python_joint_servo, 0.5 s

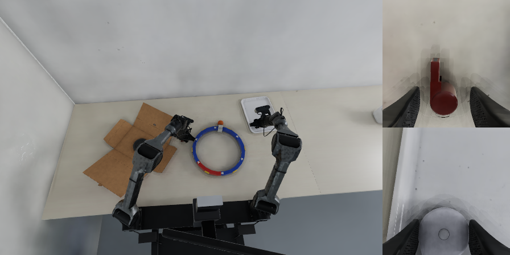R joints -21 128 -84 31 31 -54, 484 -428 26, 43 7 -90, 17 -99 0, 50. L joints -33 136 -105 0 58 0, 412 42 20, 7 -4 -100, -53 -85 0, 51. Camera -99 27 1070, 49 -3 -87, -7 -100 0
right.servo_j([-0.363, 2.243, -1.462, 0.537, 0.533, -0.942])
right.gripper.move(0.050)
left.servo_j([-0.576, 2.382, -1.834, 0.008, 1.017, 0.001])
left.gripper.move(0.051)

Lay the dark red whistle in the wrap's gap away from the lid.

right.servo_j([-0.360, 2.252, -1.460, 0.531, 0.528, -0.932])
right.gripper.move(0.035)
left.servo_j([-0.575, 2.378, -1.811, 0.013, 0.991, -0.008])
left.gripper.move(0.010)
